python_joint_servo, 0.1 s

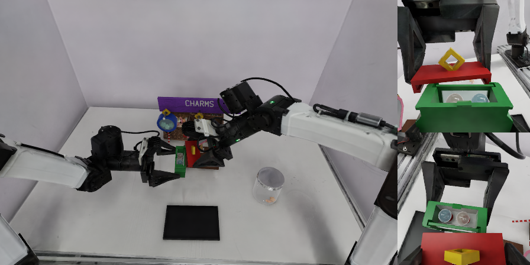R joints 46 101 90 -38 -33 -47, 259 -5 241, -1 78 -63, 97 17 19, 76. L joints -37 95 39 49 50 17, 251 50 205, 5 -100 -8, -98 -3 -21, 74. Camera -163 -11 691, 75 0 -67, 2 -100 2
right.servo_j([0.795, 1.768, 1.570, -0.665, -0.582, -0.823])
right.gripper.move(0.076)
left.servo_j([-0.646, 1.653, 0.680, 0.861, 0.866, 0.292])
left.gripper.move(0.074)

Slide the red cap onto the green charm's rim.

right.servo_j([0.802, 1.766, 1.565, -0.673, -0.579, -0.822])
right.gripper.move(0.071)
left.servo_j([-0.647, 1.655, 0.683, 0.863, 0.866, 0.290])
left.gripper.move(0.068)
